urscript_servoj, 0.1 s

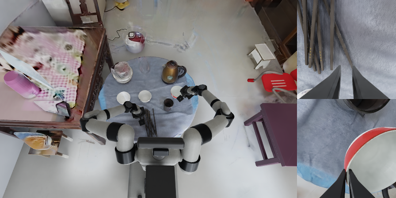R joints -56 48 -66 -74 -26 -24 -46, 508 -239 148, 19 19 -96, 71 65 27, 5. L joints -46 55 -74 -110 -46 -15 -59, 345 120 87, 2 -5 -100, -34 94 -5, 16. Camera -140 48 1279, 48 0 -88, 1 -100 0
servoj([-0.9845, 0.8341, -1.1478, -1.2838, -0.4532, -0.4226, -0.8111]) # right
rq_move(241) # right
servoj([-0.8113, 0.9519, -1.2958, -1.9140, -0.8069, -0.2649, -1.0381]) # left
rq_move(211) # left

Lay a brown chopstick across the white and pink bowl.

servoj([-0.9655, 0.8304, -1.1222, -1.2315, -0.4888, -0.4740, -0.7838]) # right
rq_move(255) # right
servoj([-0.8139, 0.9343, -1.3148, -1.9347, -0.8206, -0.2404, -1.0690]) # left
rq_move(213) # left
